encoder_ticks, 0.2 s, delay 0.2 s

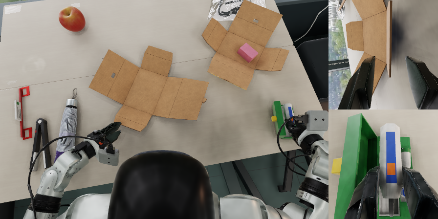R joints 5 -55 -33 9 29 43 39, 241 -412 45, 73 -3 -69, -2 -100 1, 24. L joints 26 53 15 -30 32 -28 -24, 211 150 57, 64 -60 -48, -47 18 -86, 35. Camera 76 3 671, 31 0 -95, 0 -100 0
2105,1422,1673,2149,2383,2532,2491,24,2347,2656,2214,1706,2417,1732,1775,35

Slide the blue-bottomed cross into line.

2093,1437,1698,2189,2367,2487,2501,10,2279,2633,2141,1724,2458,1762,1773,34
